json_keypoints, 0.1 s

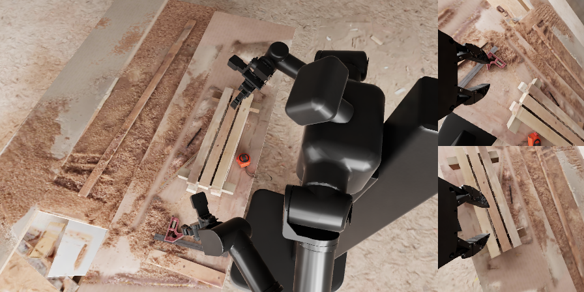R 330 -360 183, 32 -1 -95, -33 -94 -10, 76. L 340 210 121, 41 -25 -88, -74 -65 -17, 59. Camera 145 522 1329, 15 -48 -86, -95 -30 0
{"right": {"points": [291.5, -358.7, 296.4, 345.4, -314.6, 187.6, 314.0, -404.5, 177.7]}, "left": {"points": [290.6, 240.4, 225.7, 311.0, 184.7, 114.1, 369.6, 236.0, 127.1]}}

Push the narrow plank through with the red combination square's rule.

{"right": {"points": [321.9, -402.7, 293.1, 365.1, -363.7, 177.9, 320.7, -447.7, 172.1]}, "left": {"points": [324.2, 234.8, 219.9, 331.9, 187.0, 103.3, 396.9, 228.7, 116.9]}}
